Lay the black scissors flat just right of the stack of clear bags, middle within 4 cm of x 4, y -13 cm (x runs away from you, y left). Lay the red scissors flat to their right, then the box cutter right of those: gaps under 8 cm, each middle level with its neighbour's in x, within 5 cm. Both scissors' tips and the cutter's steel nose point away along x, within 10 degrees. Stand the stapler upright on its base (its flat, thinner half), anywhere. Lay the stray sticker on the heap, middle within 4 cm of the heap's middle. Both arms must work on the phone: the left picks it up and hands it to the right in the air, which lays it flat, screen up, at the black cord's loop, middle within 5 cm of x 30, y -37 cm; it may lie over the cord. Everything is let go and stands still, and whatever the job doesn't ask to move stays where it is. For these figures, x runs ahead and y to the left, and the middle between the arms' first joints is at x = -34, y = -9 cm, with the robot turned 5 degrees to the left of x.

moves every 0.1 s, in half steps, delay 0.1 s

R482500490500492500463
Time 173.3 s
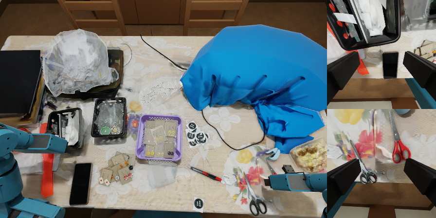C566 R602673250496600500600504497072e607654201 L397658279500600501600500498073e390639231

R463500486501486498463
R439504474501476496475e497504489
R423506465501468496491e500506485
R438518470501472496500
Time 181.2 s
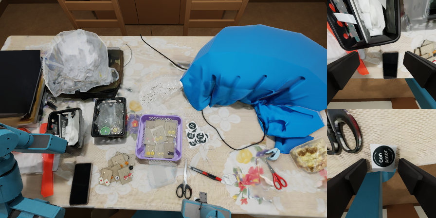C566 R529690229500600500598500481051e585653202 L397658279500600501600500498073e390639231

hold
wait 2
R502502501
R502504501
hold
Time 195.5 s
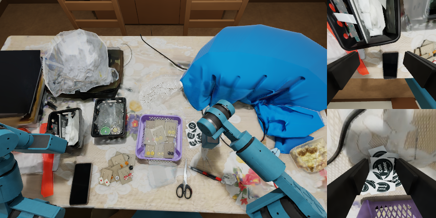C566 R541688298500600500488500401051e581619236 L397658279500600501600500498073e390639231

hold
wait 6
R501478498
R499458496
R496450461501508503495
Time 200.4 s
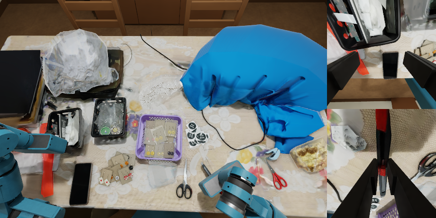C566 R545681251501600499407501464013e584650208 L397658279500600501600500498073e390639231

R515504473499572502490
R512510476499562502490e495518469
R508528482500542500490e514516477
R507542490500522500490
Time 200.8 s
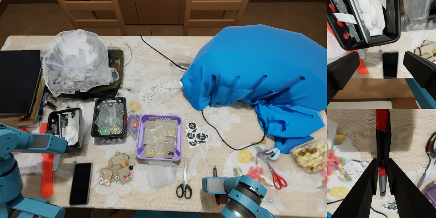C566 R547684247500600499400500509013e581654201 L397658279500600501600500498073e390639231

R506538496498510499490
R503528497
R501514498500500500515
R501504498500500500515e511500504
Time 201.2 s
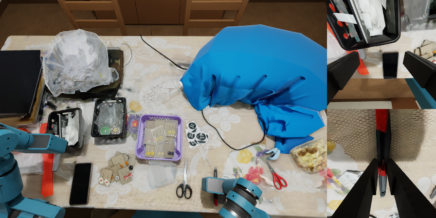C566 R548689246500600499401500514017e584656198 L397658279500600501600500498073e390639231

R500500500500500500509e510498507
hold
hold
hold
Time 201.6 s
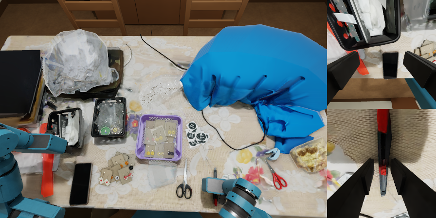C566 R548690246500600499401501513027e585655199 L397658279500600501600500498073e390639231

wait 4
R500478500
R502456501
R535446509500492500508
R568444518500484500508
R597464525502480501500e584484533
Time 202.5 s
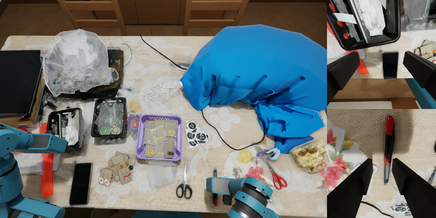C566 R555679247501600498400501507034e590653203 L397658279500600501600500498073e390639231

R611486527502476501500e605486521
R621494528501476498500
R619494528501476498500
R620494526500476500500
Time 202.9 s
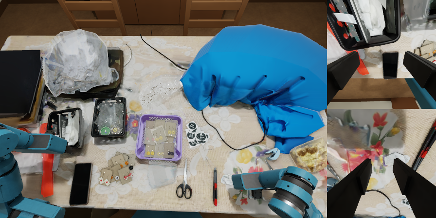C566 R578677253501600499401500487034e609650206 L397658279500600501600500498073e390639231

R620494526500476500500
R616496524501478498500
R612498523501478498500
R589510518500482500500e554488482
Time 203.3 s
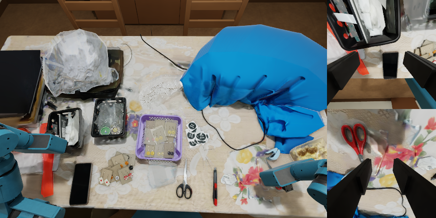C566 R602676258500600499405500468035e627645205 L397658279500600501600500498073e390639231

R569522514500488500500e534496479
R534528505
R511528499
R501516498
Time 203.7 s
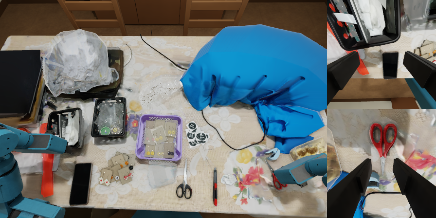C566 R611681260500600499407500463035e633644202 L397658279500600501600500498073e390639231

R501504498
hold
hold
R497516501
R495530503500498500500
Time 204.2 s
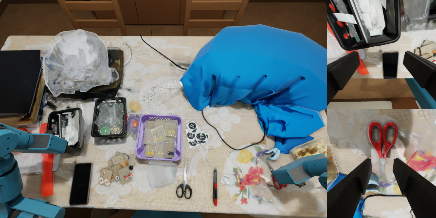C566 R610683260500600500407500463035e633645200 L397658279500600501600500498073e390639231

R497534501
R500530500
R501524498
R501518498
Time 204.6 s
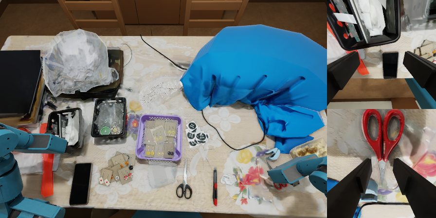C566 R610689260500600499407500463035e633646198 L397658279500600501600500498073e390639231

R501510498500500500465
R500502500500500500465
R500500500500500500477
R500500500500500500481
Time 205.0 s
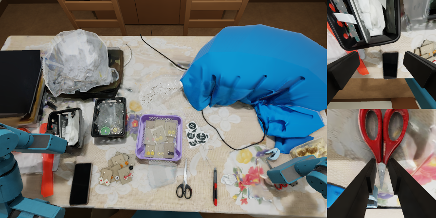C566 R610690260500600500407500463020e633647198 L397658279500600501600500498073e390639231

R500500500500500500481
R500500500500500500481
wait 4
R496478499
R492456499
R446458498500510500490
R402470492500518500490
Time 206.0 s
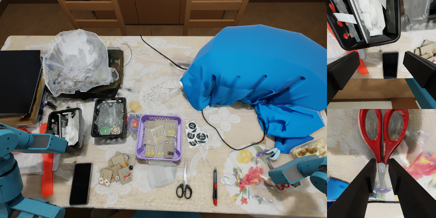C566 R606684259501600498406500467019e628647201 L397658279500600501600500498073e390639231

R379484491502518501490
R375494491502518501490e386526516
R371496488500518500490e379522512
R368496485499520502490
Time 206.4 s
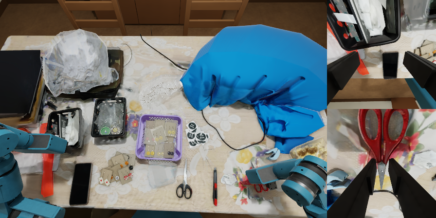C566 R580682257501600499402501481019e609650205 L397658279500600501600500498073e390639231

R372496486499518502490
R372496486500518500490
R374496487500520500490
R374496487499520502490
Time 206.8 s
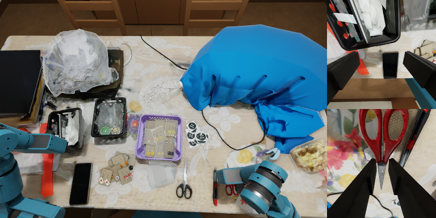C566 R554681255501600499400501497019e587651206 L397658279500600501600500498073e390639231

R389506487499516502490
R402516490500514500490
R442532492500508500490
R472540495e516504497
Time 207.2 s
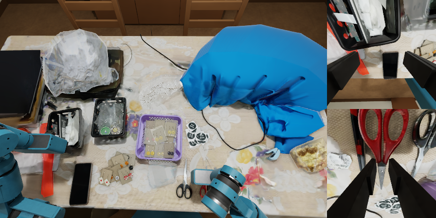C566 R534684253500600500400500507019e574650205 L397658279500600501600500498073e390639231

R493534496e534504507
R504524501
R502512501501502498514
R502504501500502500514
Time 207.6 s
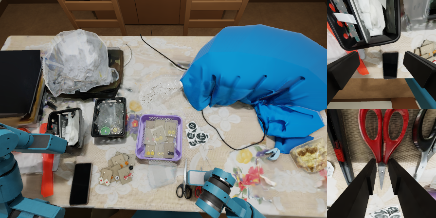C566 R534690253501600499400501508023e577651205 L397658279500600501600500498073e390639231

R500502500500500500510
hold
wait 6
R502476501
R502452501
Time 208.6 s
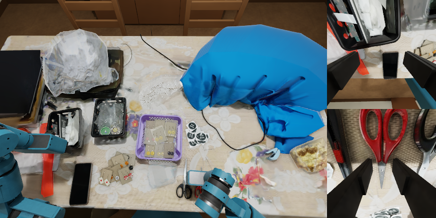C566 R535689252501600499400502508032e578650206 L397658279500600501600500498073e390639231

R537440514506494502539
R574436524512490502539e567490532
R605458533516488503527e600498522
R620482538516486501511
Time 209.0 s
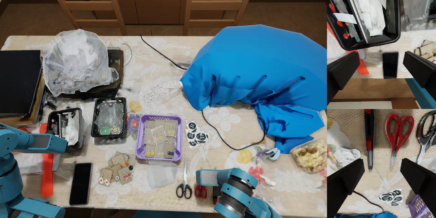C566 R547677257499600506400499501071e588649209 L397658279500600501600500498073e390639231

R625490536516486501500
R626490534516486501500
R626490534516486501500
R626490534516486501500e591502466
